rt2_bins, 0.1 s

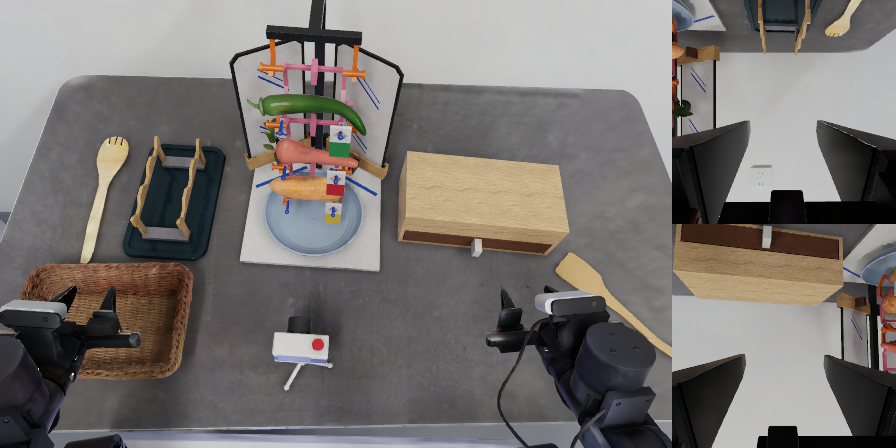R 232 -279 245, 87 9 -49, -11 99 -2, 59. L 214 308 248, 91 2 -42, -2 100 0, 46. Camera -3 5 860, 48 -3 -88, 2 -100 4

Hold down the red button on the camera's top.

0 127 126 128 128 127 126 81 128 128 128 128 128 128 121
